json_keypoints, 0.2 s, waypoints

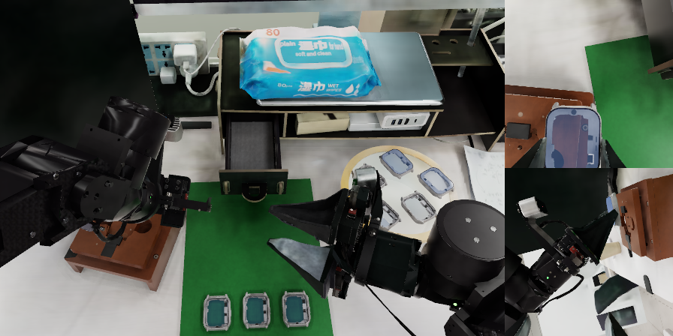R 299 -21 181, 42 90 -11, -23 -1 -97, 48. L 391 132 108, 49 -9 -87, -22 -98 -2, 36. Camera 72 19 604, 59 -3 -80, -5 -100 0
{"right": {"points": [249.1, -129.2, 194.6, 307.0, -20.6, 214.2, 291.2, -21.3, 148.5]}, "left": {"points": [331.5, 143.3, 212.2, 384.5, 105.0, 107.7, 396.7, 160.0, 109.0]}}

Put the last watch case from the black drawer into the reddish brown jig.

{"right": {"points": [249.9, -123.7, 195.2, 308.9, -15.8, 215.6, 293.1, -15.9, 149.9]}, "left": {"points": [320.3, 169.7, 205.6, 375.1, 134.8, 102.1, 386.4, 178.8, 103.3]}}
